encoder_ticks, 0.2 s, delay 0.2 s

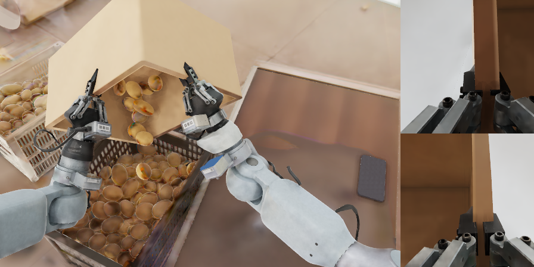R joints -9 62 -34 72 -20 18 46, 688 -20 450, 55 47 69, -28 -68 68, 6. L joints -22 -52 93 -75 -20 -19 -78, 705 154 416, 69 -30 66, 30 -71 -63, 5. Camera 68 -26 926, 66 -4 -75, -6 -100 0
1946,2755,1659,2864,1820,2250,2571,6,1798,1459,3102,1190,1825,1830,1160,5

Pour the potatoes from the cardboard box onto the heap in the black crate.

1881,2763,1651,2882,1681,2202,2720,0,1913,1451,3018,1272,2014,1794,1058,0
